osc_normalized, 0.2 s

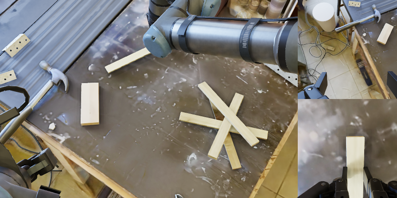R 686 -170 27, 0 1 -100, -100 5 0, 25. L 373 341 416, 46 0 -89, 1 -100 0, 87. Camera 120 239 1008, 38 -24 -89, -54 -84 0

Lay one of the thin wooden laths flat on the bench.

[-0.003, -0.002, -0.020, 0.000, 0.000, 0.000, 0.99, 0.000, 0.000, 0.000, 0.000, 0.000, 0.000, -1.00]
